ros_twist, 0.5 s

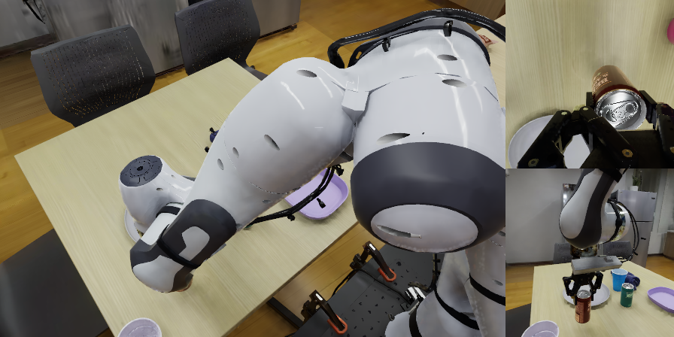R 462 283 131, -1 0 -100, 0 100 0, 58. Camera 79 390 907, 48 -42 -77, -66 -75 0

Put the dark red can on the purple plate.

twist: {linear: {x: 0.001, y: -0.001, z: 0.002}, angular: {x: 0.00, y: 0.00, z: 0.00}}
gripper: {position: 0.018}
